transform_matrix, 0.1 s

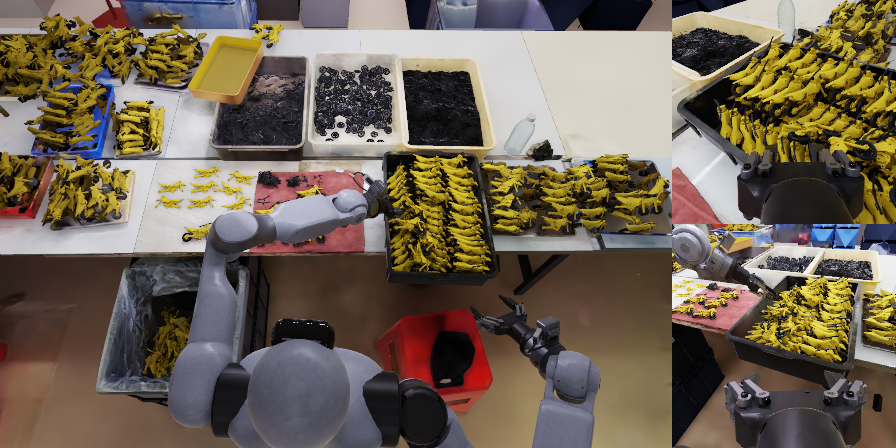R 300 -451 206, 74 32 -59, 39 -92 -1, 90. L 662 -246 110, 46 -61 -65, -80 -60 0, 46. Camera -85 -47 1274, 49 1 -87, 5 -100 1
right matrix: 0.550 0.387 0.740 0.300 0.221 -0.922 0.319 -0.451 0.805 -0.012 -0.593 0.206; gripper: 0.090
left matrix: 0.388 -0.800 0.457 0.662 -0.522 -0.600 -0.607 -0.246 0.760 -0.004 -0.650 0.110; gripper: 0.046

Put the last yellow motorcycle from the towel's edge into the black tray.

left matrix: 0.382 -0.800 0.462 0.663 -0.514 -0.599 -0.613 -0.249 0.768 -0.004 -0.641 0.144
